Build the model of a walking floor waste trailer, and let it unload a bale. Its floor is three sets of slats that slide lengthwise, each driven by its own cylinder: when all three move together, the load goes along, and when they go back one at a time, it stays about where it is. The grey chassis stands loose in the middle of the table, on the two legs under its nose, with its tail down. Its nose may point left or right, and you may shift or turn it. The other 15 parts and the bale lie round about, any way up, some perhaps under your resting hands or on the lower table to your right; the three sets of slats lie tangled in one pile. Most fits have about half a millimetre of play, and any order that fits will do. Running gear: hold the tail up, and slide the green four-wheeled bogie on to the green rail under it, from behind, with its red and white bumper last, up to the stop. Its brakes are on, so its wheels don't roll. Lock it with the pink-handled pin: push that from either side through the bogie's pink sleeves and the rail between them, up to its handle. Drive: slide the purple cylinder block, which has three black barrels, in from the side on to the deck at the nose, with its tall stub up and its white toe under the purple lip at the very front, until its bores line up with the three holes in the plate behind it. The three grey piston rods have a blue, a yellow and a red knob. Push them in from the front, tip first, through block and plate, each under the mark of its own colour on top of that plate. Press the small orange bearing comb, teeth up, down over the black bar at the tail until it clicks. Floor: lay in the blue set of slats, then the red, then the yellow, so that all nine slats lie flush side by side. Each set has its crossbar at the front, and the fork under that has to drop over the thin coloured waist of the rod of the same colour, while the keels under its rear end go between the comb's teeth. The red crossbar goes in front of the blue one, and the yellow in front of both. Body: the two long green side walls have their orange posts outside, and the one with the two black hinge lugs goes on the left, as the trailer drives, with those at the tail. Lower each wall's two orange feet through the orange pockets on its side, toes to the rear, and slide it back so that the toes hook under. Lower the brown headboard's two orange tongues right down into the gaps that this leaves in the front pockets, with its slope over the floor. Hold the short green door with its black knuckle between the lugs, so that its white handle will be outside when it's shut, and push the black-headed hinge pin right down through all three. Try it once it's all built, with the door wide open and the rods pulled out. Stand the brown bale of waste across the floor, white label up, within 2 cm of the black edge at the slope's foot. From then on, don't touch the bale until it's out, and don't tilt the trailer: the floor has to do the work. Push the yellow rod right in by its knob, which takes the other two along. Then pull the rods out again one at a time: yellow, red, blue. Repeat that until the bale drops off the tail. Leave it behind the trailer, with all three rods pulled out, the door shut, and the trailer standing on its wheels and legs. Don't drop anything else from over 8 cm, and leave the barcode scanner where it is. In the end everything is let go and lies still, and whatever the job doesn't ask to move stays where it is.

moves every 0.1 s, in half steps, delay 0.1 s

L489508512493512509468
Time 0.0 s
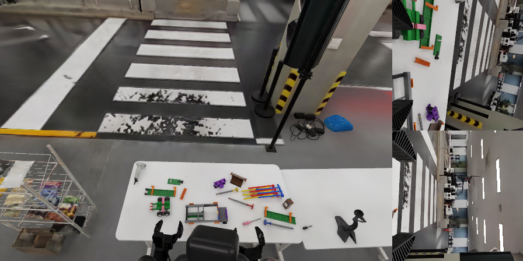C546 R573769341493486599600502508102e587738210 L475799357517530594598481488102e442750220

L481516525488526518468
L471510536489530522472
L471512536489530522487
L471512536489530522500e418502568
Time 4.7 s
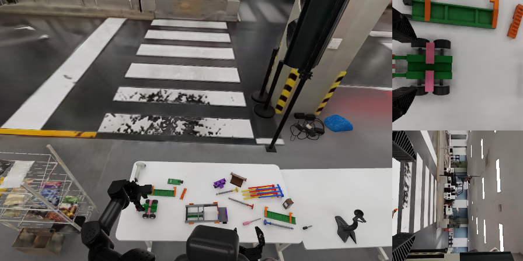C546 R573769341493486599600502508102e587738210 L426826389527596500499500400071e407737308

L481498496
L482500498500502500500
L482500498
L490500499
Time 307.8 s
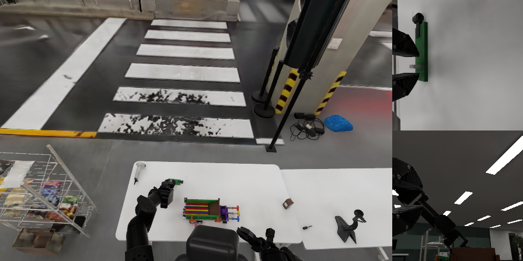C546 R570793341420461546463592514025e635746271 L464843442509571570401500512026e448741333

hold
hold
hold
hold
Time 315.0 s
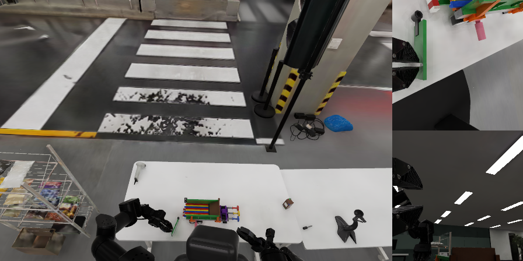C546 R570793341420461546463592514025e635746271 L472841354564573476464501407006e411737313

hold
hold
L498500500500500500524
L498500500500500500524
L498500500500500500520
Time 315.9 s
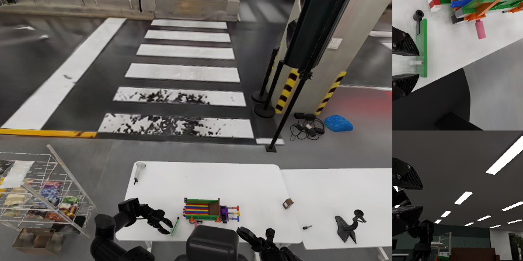C546 R570793341420461546463592514025e635746271 L469839354563573476464500407029e409736312

L483462510499476506500
L503476495495470507500
L513488488495468509500
L518494483495468509500
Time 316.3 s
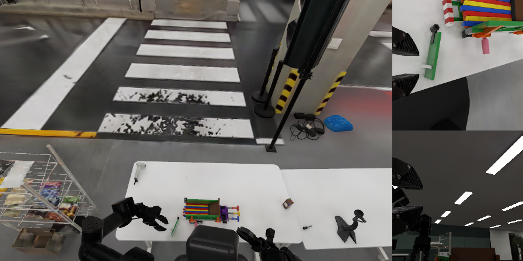C546 R570793341420461546463592514025e635746271 L464833356563577486483497402029e401728306

L516492484495466509500
L514492486493466509500
L514492486493468511500
L516492488495468511500
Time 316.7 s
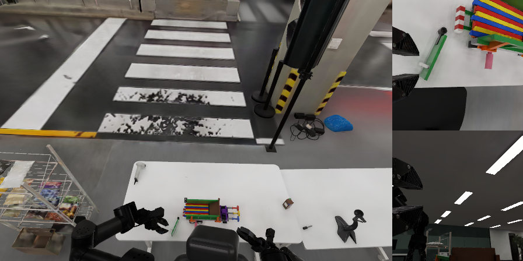C546 R570793341420461546463592514025e635746271 L466832354558581499509492401029e396723300

L516490488495466509500
L515492488495466509500
L512494486495466511500
L512494486495468511500
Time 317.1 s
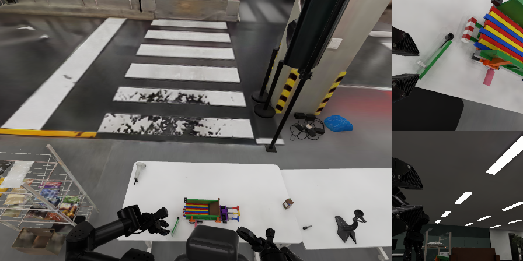C546 R570793341420461546463592514025e635746271 L468831352550586510535491407029e394721297

L512494486493468511500
L513494488493466511500
L515494490495468509500
L515494488495468509500
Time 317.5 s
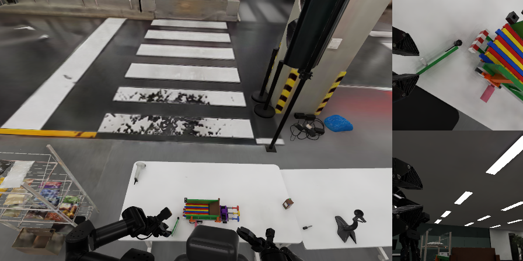C546 R570793341420461546463592514025e635746271 L469831350539590518558491419029e394721297

L513496488495466511500
L515496488495466511500
L513496488495468511500
L513496488495468511500
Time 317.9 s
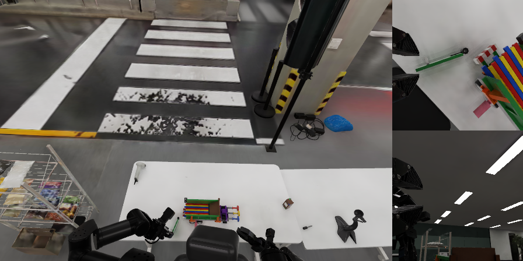C546 R570793341420461546463592514025e635746271 L470830347526594523578494437029e395723299

L513496490495466509500
L513496488495466509500
L513496488495466511500
L513498492497480505500
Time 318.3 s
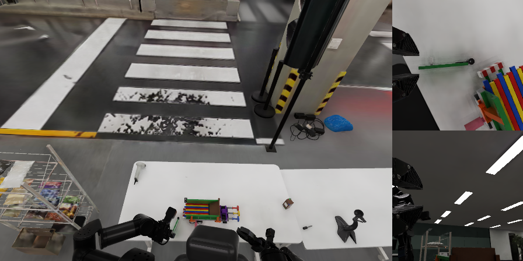C546 R570793341420461546463592514025e635746271 L471829346512596525591500459029e398727301

L510500497
hold
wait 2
L503518506
L503534510
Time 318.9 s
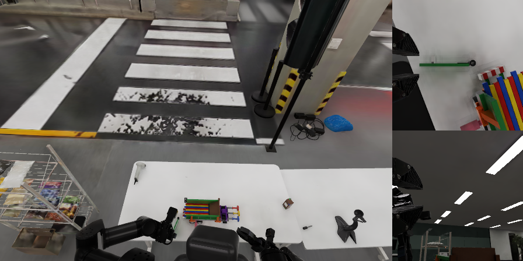C546 R570793341420461546463592514025e635746271 L473829345510596525593500464029e399729302

L503538508498502500500
L501532506
L501526506
L502522502
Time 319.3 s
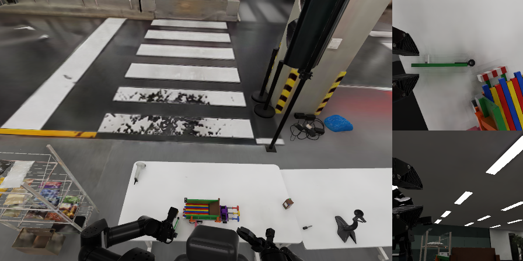C546 R570793341420461546463592514025e635746271 L473836347510597524593500464029e401732303

L502512500
L502510500
L502512502
L502516502
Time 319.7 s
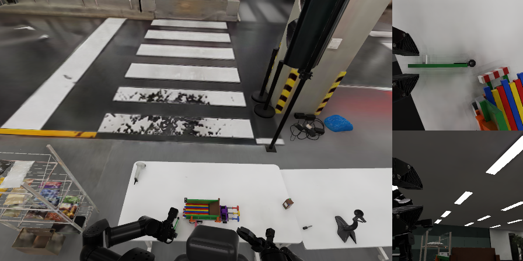C546 R570793341420461546463592514025e635746271 L473838348510597524593500464029e402733304

L502516502
L502512502
L502506500
hold
